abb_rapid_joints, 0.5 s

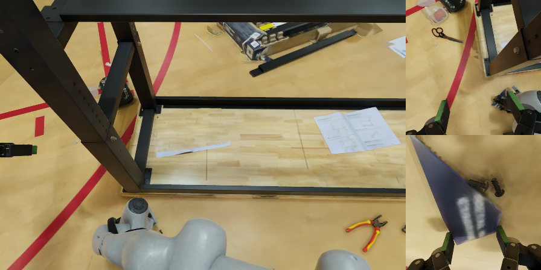R joints 80 67 -9 -86 77 154 58, 199 360 17, -22 38 -90, -77 -63 -8, 67. L joints 10 -52 24 -152 5 128 29, 351 500 588, 48 -2 -88, -2 -100 1, 88. Camera 76 -5 1118, 53 2 -85, 2 -100 -1
T_ROB_R: MoveAbsJ [79.6,67.4,-9.1,-86.0,76.6,154.2,58.1], vmax, fine, tool0;
T_ROB_R: g_MoveTo 67.5;
T_ROB_L: MoveAbsJ [10.0,-51.9,23.7,-151.7,4.9,128.1,29.2], vmax, fine, tool0;
T_ROB_L: g_MoveTo 87.6;

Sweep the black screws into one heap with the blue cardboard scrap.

T_ROB_R: MoveAbsJ [75.4,59.7,-3.3,-100.4,89.2,159.0,39.6], vmax, fine, tool0;
T_ROB_R: g_MoveTo 54.2;
